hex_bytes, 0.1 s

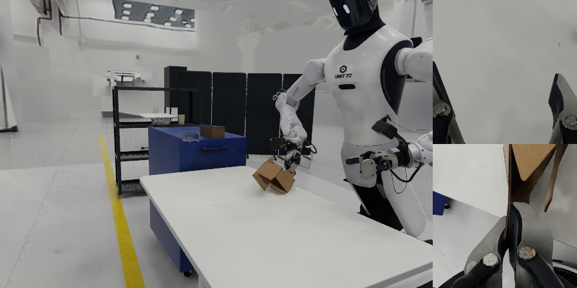R 330 318 1205, -25 53 -81, -55 60 57, 0. L 417 200 836, -97 22 5, 3 -11 99, 79. Camera 377, 0 16 99, 100 -1 0

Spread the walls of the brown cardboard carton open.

81C7FB7F27F47AC729FFF81585C7F17A58077D460F
